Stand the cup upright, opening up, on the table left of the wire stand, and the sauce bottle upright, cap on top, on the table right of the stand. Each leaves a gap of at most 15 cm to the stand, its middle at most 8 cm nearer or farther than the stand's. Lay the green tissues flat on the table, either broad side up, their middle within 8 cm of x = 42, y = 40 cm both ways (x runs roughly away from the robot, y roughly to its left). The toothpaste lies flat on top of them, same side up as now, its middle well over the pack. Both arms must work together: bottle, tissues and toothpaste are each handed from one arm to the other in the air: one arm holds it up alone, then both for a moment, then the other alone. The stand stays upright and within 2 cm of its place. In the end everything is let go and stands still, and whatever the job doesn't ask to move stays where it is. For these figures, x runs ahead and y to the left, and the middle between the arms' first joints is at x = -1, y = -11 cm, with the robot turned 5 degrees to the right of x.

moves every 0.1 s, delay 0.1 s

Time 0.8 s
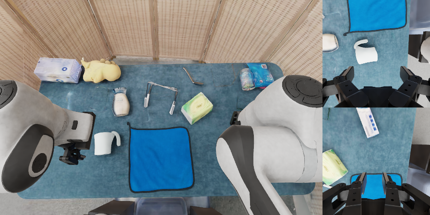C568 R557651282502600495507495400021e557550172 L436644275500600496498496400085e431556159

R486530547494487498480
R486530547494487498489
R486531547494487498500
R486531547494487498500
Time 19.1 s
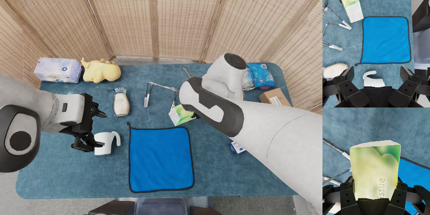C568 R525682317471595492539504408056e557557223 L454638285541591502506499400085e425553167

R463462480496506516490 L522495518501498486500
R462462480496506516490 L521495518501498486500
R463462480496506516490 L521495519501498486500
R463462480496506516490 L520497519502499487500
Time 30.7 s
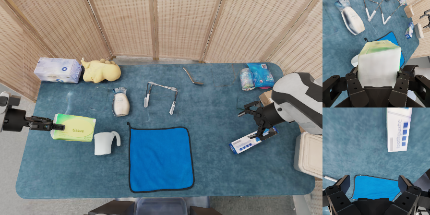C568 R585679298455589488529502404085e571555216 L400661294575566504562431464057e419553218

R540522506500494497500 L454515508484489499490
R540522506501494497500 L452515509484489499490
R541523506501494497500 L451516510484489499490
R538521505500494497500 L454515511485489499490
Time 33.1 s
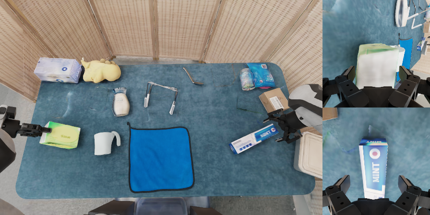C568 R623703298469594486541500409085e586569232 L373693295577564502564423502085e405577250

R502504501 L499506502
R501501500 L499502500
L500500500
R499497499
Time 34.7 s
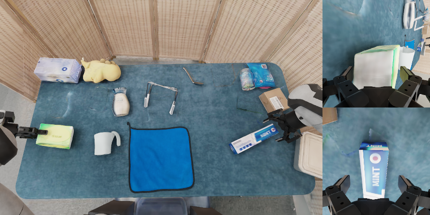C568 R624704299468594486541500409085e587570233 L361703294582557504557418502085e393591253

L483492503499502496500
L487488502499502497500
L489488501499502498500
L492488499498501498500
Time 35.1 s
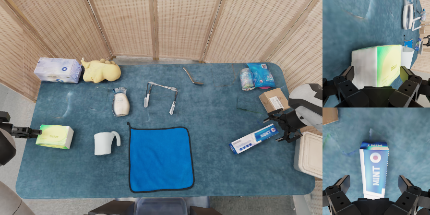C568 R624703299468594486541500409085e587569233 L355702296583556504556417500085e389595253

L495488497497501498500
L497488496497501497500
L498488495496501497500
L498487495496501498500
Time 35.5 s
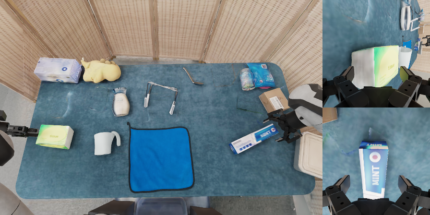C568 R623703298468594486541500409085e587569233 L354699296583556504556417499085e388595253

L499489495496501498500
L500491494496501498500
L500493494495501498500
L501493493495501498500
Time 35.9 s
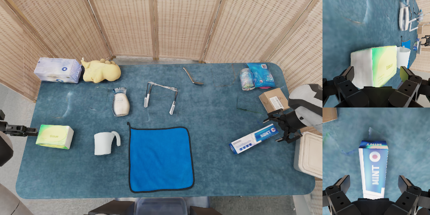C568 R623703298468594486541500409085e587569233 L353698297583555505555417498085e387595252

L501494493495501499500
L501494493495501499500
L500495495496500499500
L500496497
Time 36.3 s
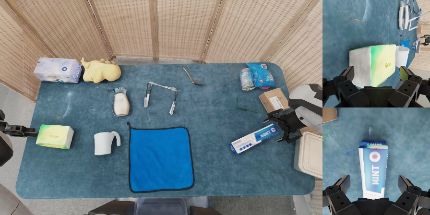C568 R623703298468594486541500409085e587569233 L354697295584555502555416501085e387595252

L499498498
hold
hold
hold
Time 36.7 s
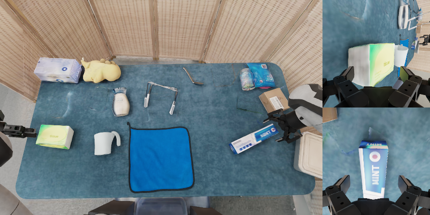C568 R623703298468594486541500409085e587569233 L353697295584554502554416502085e387595252

L496486500
L492472500
L491470500
L493465501
L496466501
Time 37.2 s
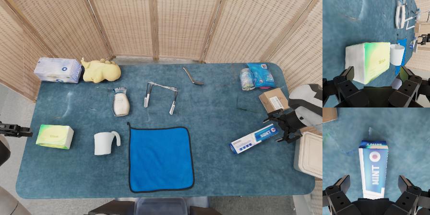C568 R623703298468594486541500409085e587569233 L351690295584554501554416502085e387593251

L498469501
L500474500
L500478500
L501486500
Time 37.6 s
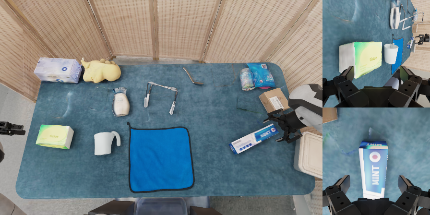C568 R623703298468594486541500409085e587569233 L350681295584554501554416502085e387590249

L501488500
L502490500
L502489500
L502488500
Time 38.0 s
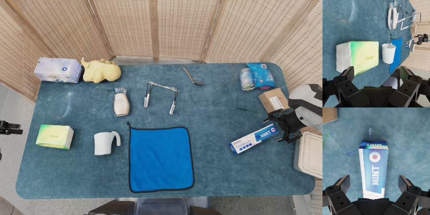C568 R623703298468594486541500409085e587569233 L350679295584554501554416502085e388588248

L501488500
L501488500
L501491500
L501494500
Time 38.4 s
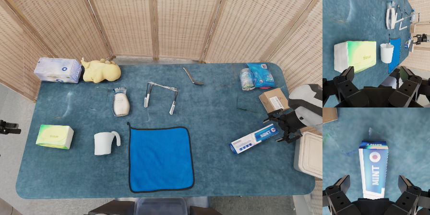C568 R623703298468594486541500409085e587569233 L350676295584554501554416502085e388587247

L502496500
L502498500
L502498500
L502499500
L502499500
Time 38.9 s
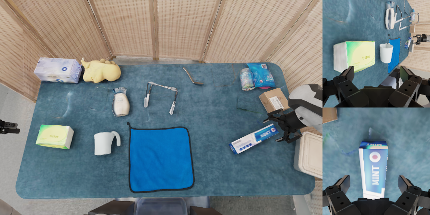C568 R623703298468594486541500409085e587569233 L350675295584555502555416502085e388587247

L502500500
L502500500
L502500500
hold
hold
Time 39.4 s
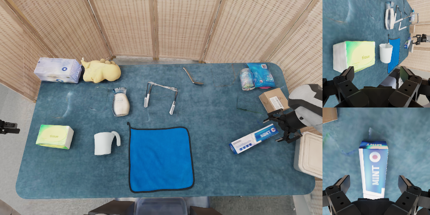C568 R623703298468594486541500409085e587569233 L350675295584554502554416502085e388586247

hold
hold
hold
hold
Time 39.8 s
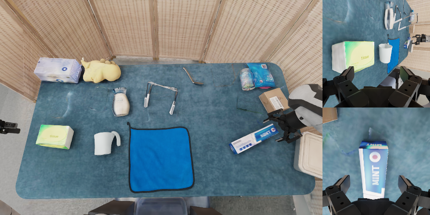C568 R623703298468594486541500409085e587569233 L350675295584554502554416502085e389586247

hold
R499506500
R498511500
R494521499
R492530498
R492532498
R492529499
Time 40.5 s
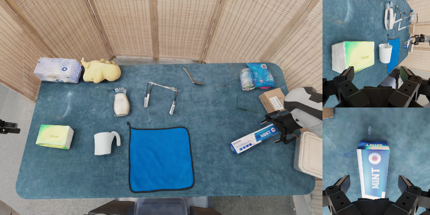C568 R621709297469594485542500409085e587571234 L350675295584554502554416502085e389586247

R495522500
R496514502
R498508503
R499504503
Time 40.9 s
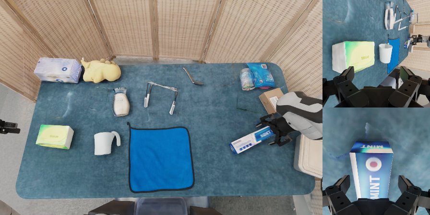C568 R620714297469594485542499409085e588573236 L350675295584554502554416502085e389586247

R499503503501501501460
R499503503501501501460
R499503503501501501460
R499503502501500501460
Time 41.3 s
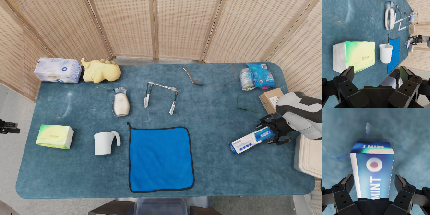C568 R620714297469594486541499409060e588573236 L350675295584554502554416502085e389586247

R500503502500500500460
R500502501500499500460
R500502501500499500460
R500502501500499500460
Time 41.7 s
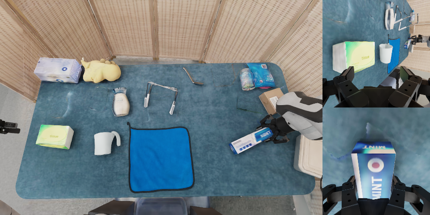C568 R620714297469594486540500408051e588573236 L350675295584554502554416502085e389586247

R500502501500499500460
R500502501
R500502501
R500502501
R500502501
R499495501 L507498500499499502500
R498489501 L515496500497497503500
R486481500500501500490 L529491501493493506500
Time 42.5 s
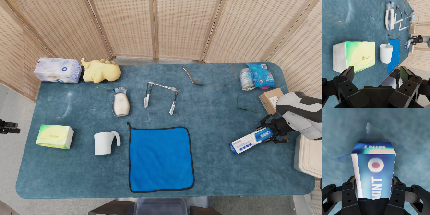C568 R620714297469594486540500408051e588572236 L351675295583556503556417505085e392583246

R475473499500503500490 L541486501490490509500
R471470498500504500490 L540485500491491509500
R462470496500505500490 L541484498492491508500
R456471493500507500490 L539485496492491508500
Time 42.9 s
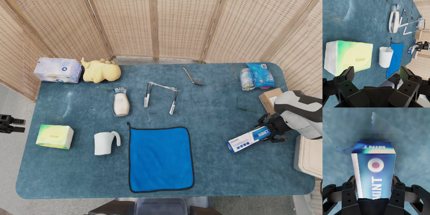C568 R614711298468594487538500407051e585570234 L361672297578562503561422516085e399575244

R451474492500508499490 L537487494491490508500
R461478491500506499490 L528490494494492506500
R460479491500507499490 L528490495494492506500
R459478491500508499490 L528490495494492507500
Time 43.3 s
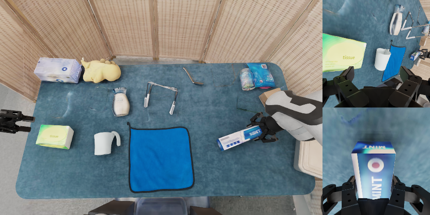C568 R602707297467594489532500405051e580565230 L370669297573568503565429527085e409566238

R454478491500509499490 L530489495492491507500
R463480492500506499490 L525490496494493506500
R461479492500506499490 L526489497495492506500
R459478492500507499490 L525489497494492506500
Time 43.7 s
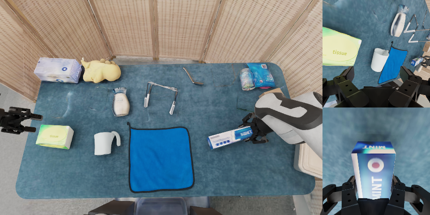C568 R589704296466594491525499403051e574560226 L379667298568573503567436538085e415559230

R455477492501508499490 L528488496493491507500
R463480493501507499490 L522490497495493505500
R461479492501507499490 L523489497495493505500
R460479492500507499490 L523490497495492506500
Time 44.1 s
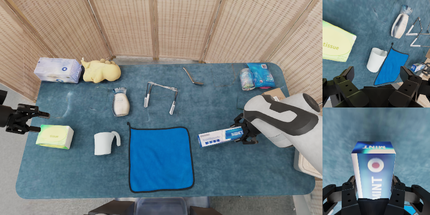C568 R579701295466594493519500402051e570558222 L385665298564577502568442545085e418555223

R455478492500508499490 L525490497493491506500
R464481493500506499490 L521491497495493505500
R462480493501507499490 L522490498495493505500
R460480493501508499490 L522490498495493505500
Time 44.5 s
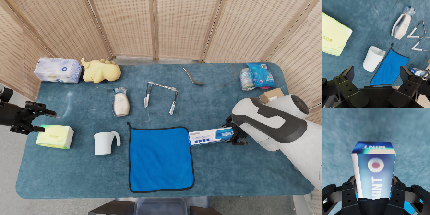C568 R567698294465594495513499401051e566555218 L392662298559581501568450553085e421552216

R455479493501509499490 L525490499494492506500
R464481493501506499490 L520492499495493504500
R462480493501506499490 L520492499495493504500
R461480493501507499490 L520493498495493505500
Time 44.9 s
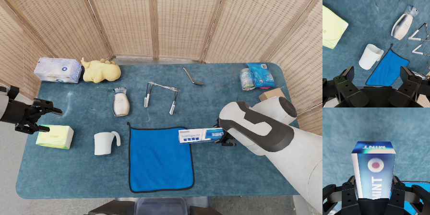C568 R556695293465594497506499400051e562553214 L398660298554584500567457560085e422550209

R456479493501508499490 L521492498494493505500
R464481494501507499490 L518493499496494504500
R462481493501507499490 L518493499496494504500
R461481493501507499490 L518494499495493504500
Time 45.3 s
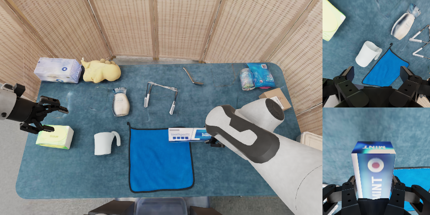C568 R544692292466594499499499400051e558551209 L404658298550587498566463566085e423549204

R456480493501508500490 L520494499494493505500
R465482494501506500490 L516495499495494504500
R463481494501507500490 L516495499495494504500
R462481494501507499490 L517494499495494504500
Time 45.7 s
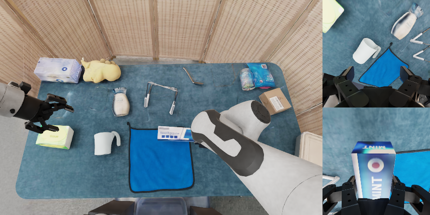C568 R533689291465594501493499400051e555550206 L410656298546589496564470571085e424549200

R457480494501508499490 L518494499495493504500
R465482494501506499490 L515495500496495503500
R463482494501507500490 L514496499496495503500
R462481494501508500490 L514496499495494504500
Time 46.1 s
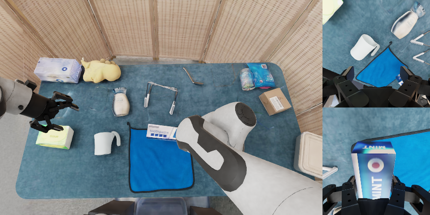C568 R521686290466594503487499401051e552550202 L415654298543590494562476575085e424549198

R457481494501508500490 L515496499495494504500
R465483495501506500490 L513497500496495503500
R463482495502507500490 L513496500496495503500
R461481496502508500490 L513497500495495503500
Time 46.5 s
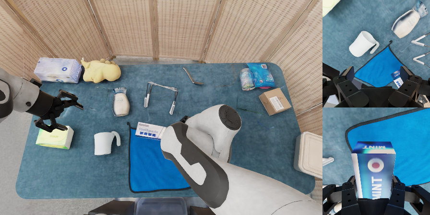C568 R510684289466594506480499402051e550550200 L420653299539592492559482579085e425548197

R456480496501508500490 L515496499495494504500
R463482496501506500490 L512497499496495503500
R461481497501506500490 L512497499496496503500
R460480499501507500490 L511498499495495502500
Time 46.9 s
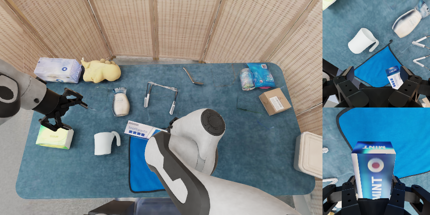C568 R499681287467594508473499404051e548549198 L424651299536593490556487582085e426548196

R456479500501508499490 L512498498495495503500
R464482500502506499490 L510498498496496502500
R462482500502506500490 L510498498496497502500
R460483500501506500490 L511498498495496502500
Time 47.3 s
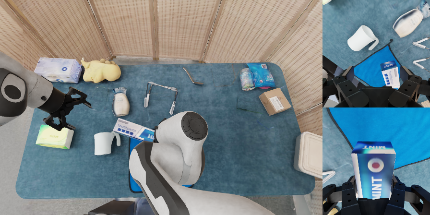C568 R488678286467594511466499406051e547550197 L428651299534594489554491584085e427548196

R455482500501507500490 L511498498495496502500
R462485501501505500490 L509498498495497501500
R461486501501505500490 L508499498495497501500
R464488502500505500490 L507499497495497501500
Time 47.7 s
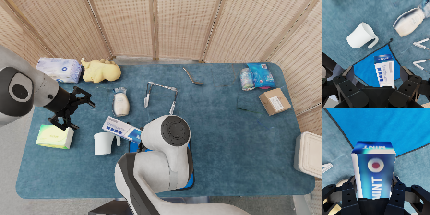C568 R477674284469594513460500408051e545550196 L431651299532594488551494586085e427548196

R465489503500505500490 L507499497495497501500
R467490503500505500490 L506499497496498501500
R471491504501504500490 L505499497496498501500
R477493504501503500490 L503499498496499500500
